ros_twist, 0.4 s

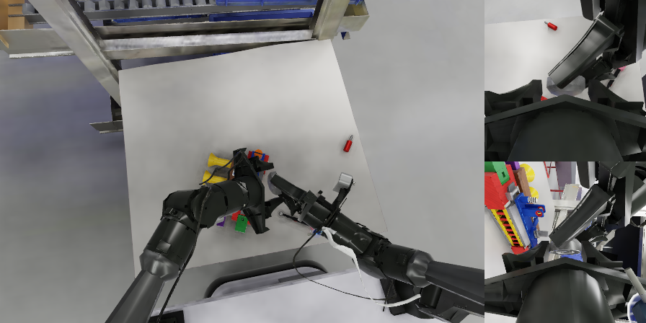R 271 -16 125, 76 64 -12, 6 11 99, 48. L 275 -4 129, 19 -67 -72, -98 -8 -19, 59. Camera 161 84 750, 27 -6 -96, -19 -98 1

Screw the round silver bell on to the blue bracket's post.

right_twist: {linear: {x: 0.000, y: 0.000, z: 0.000}, angular: {x: 0.00, y: 0.00, z: 0.00}}
right_gripper: {position: 0.003}
left_twist: {linear: {x: 0.000, y: 0.000, z: 0.001}, angular: {x: 0.00, y: 0.00, z: 0.00}}
left_gripper: {position: 0.059}
